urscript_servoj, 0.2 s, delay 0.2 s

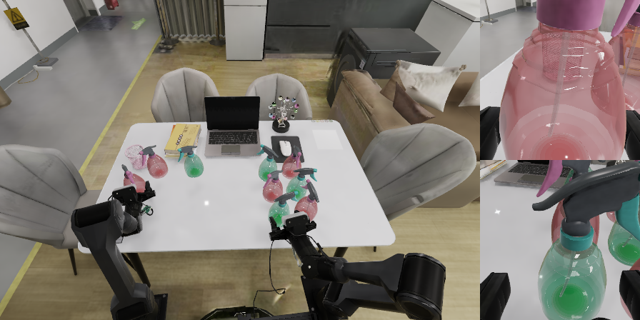R joints 51 69 -7 57 -50 -26, 247 -179 123, 90 19 -39, 21 -98 2, 79. L joints 15 122 -41 5 -59 -7, 440 417 75, 94 26 -23, 26 -97 -1, 83. Camera -115 0 864, 66 -3 -75, -5 -100 0
servoj([0.8917, 1.2040, -0.1249, 0.9889, -0.8673, -0.4529]) # right
rq_move(30) # right
servoj([0.2660, 2.1260, -0.7150, 0.0886, -1.0213, -0.1186]) # left
rq_move(21) # left

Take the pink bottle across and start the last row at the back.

servoj([0.8063, 1.0295, -0.1972, 1.0369, -0.4961, -0.6519]) # right
rq_move(28) # right
servoj([0.1706, 1.9418, -0.6147, 0.1471, -0.9309, -0.1588]) # left
rq_move(70) # left
